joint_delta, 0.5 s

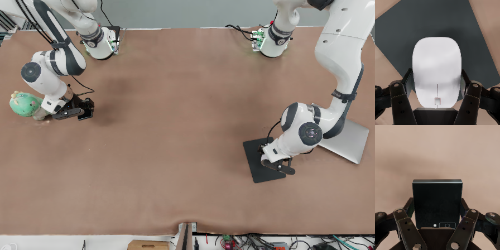R joints -12 5 11 -148 -5 154 -11, 441 -526 68, -2 -2 -100, 28 -96 1, 72. L joints -4 39 -9 -96 10 136 2, 669 399 51, 1 3 -100, -35 -94 -3, 62. Camera 826 27 938, -33 -2 -94, 0 100 -2

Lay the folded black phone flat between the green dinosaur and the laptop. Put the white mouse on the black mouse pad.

R450551465498509563398460 L499529498542485480499460
